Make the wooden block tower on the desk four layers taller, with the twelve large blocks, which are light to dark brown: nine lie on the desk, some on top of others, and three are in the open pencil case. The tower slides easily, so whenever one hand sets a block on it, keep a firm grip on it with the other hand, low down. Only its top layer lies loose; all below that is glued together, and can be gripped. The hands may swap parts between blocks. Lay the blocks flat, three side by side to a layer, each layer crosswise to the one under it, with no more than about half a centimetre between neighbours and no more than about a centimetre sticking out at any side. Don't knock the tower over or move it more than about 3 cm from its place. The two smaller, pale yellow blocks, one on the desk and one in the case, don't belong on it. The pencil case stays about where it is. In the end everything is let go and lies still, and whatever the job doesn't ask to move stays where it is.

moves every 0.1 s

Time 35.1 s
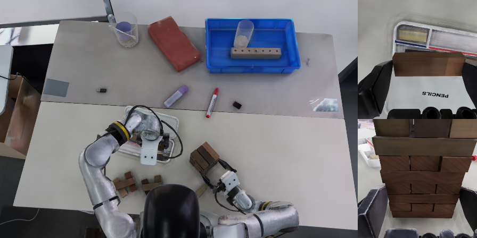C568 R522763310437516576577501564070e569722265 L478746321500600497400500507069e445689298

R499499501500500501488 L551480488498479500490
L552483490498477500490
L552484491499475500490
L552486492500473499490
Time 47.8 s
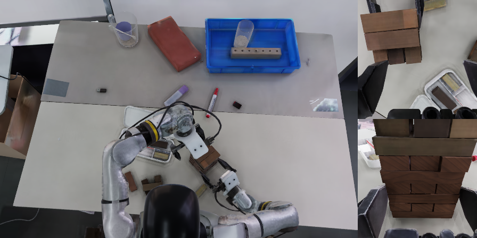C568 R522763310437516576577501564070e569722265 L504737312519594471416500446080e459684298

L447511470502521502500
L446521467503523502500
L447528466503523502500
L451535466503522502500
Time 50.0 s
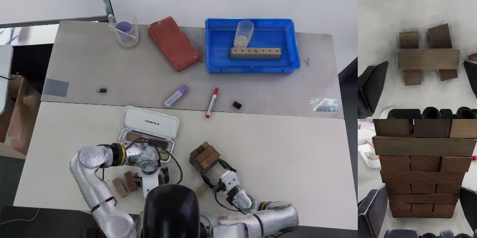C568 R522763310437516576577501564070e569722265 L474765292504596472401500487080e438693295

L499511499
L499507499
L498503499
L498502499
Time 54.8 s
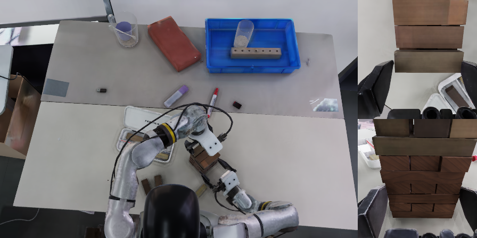C568 R522763310437516576577501564070e569722265 L514743319515597482423500437069e472691299

L500506498
L499505498
L499504499
L498504499
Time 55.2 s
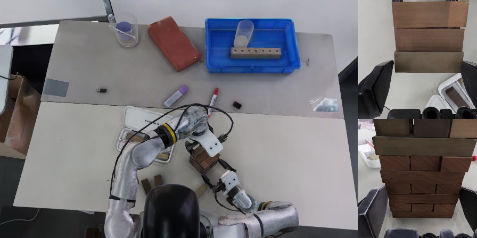C568 R522763310437516576577501564070e569722265 L515743319514597482422500437069e472691299

L498504499499500501514
L499503499499501501513
L499501500500500500510
Le502495498
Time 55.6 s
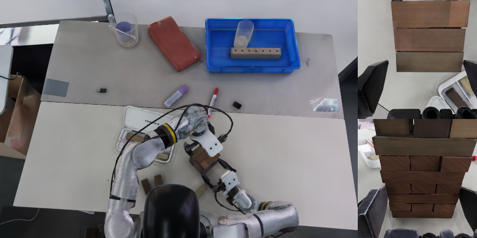C568 R522763310437516576577501564070e569722265 L514744319514597482423499437080e472691299

L499493499e501491498
L500485498
L489484497495497496500
L478485497491493492500
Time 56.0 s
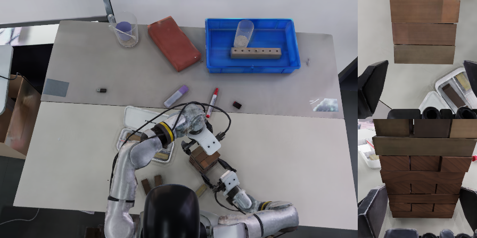C568 R522763310437516576577501564070e569722265 L511740320517597480425500434080e468688298

L464493493488488487500
L457501487486486485500
L453508480487484484500
L455512474488484484500
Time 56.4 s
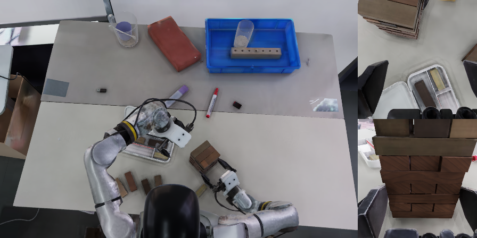C568 R522763310437516576577501564070e569722265 L493740317538588473442501419080e446687296

L456514471490482483500
L458515471491481483500
L458515470494479484500
L458514470495477484500
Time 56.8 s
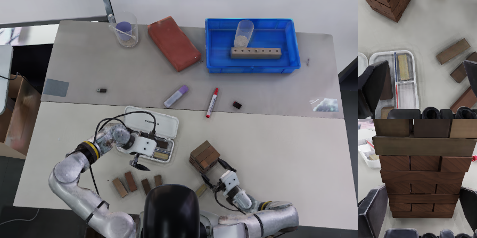C568 R522763310437516576577501564070e569722265 L474746309562577481470501405080e425690283

L458515470497475486500
L458517469499474488500
L460517469500471490500
L460517469500469491500
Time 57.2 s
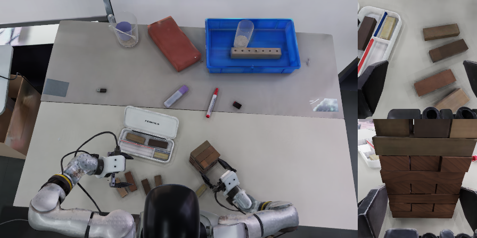C568 R522763310437516576577501564070e569722265 L458752301573569504504501400080e415692265

L464517470500468493500
L465517471500467495500
L472515477500470497500
L479513481499473498500
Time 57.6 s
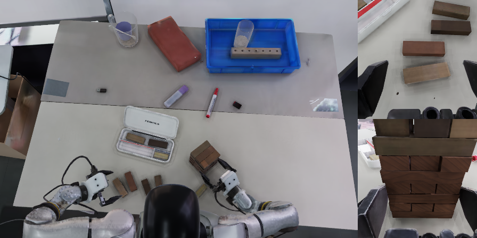C568 R522763310437516576577501564070e569722265 L444758291568564536546501411080e414690254

L489508488499484499500
L496504491498492499500
L500502494
L501502494
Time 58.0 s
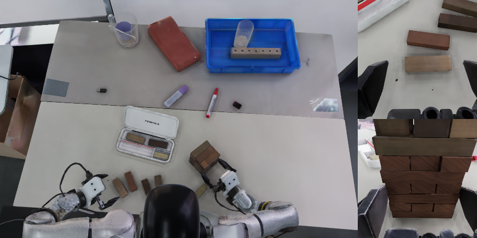C568 R522763310437516576577501564070e569722265 L442759290564564543555501417080e415690253

L501502494
L501503494
L501502495
L501501497
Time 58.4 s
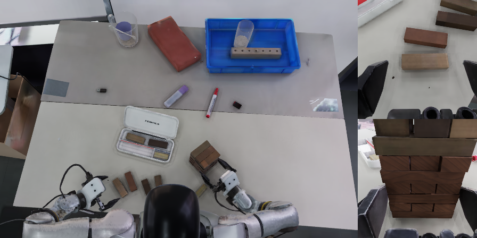C568 R522763310437516576577501564070e569722265 L442760289564564542556500417080e415690253

hold
hold
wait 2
L500508502
L499517504500498500500
